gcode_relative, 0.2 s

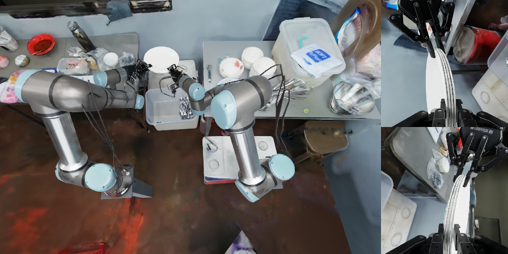R 604 94 157, 79 47 -40, 36 17 92, 18. L 630 214 162, 58 -68 -44, -28 34 -90, 18. Camera -142 7 1076, 38 -1 -92, -6 -100 -1

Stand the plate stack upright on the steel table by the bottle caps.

T1 G91 G1 X1.1 Y-1.1 Z1.2 A-0.1 B0.0 C0.2 S0.0
T2 G91 G1 X0.2 Y-0.8 Z0.2 A0.0 B0.0 C0.0 S0.0
